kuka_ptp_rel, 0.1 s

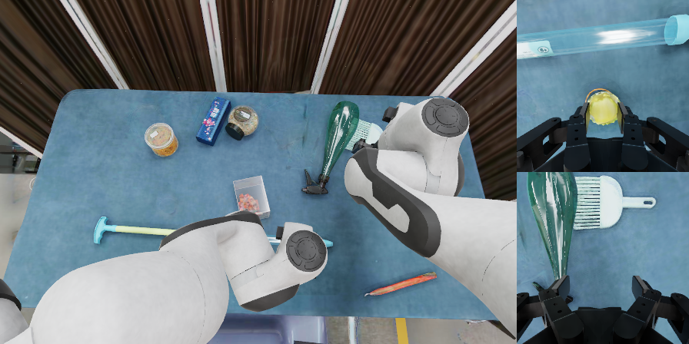R joints -8 10 3 -130 -6 152 -28, 583 -297 162, 20 -5 -98, -28 -96 -1, 76. L joints -10 16 -36 -145 16 154 -100, 290 -93 46, -6 0 -100, -7 -100 0, 33. Camera 250 -14 865, 36 2 -93, 10 -100 1

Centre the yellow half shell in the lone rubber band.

R: GRIP(76.4)
L: GRIP(0.0)
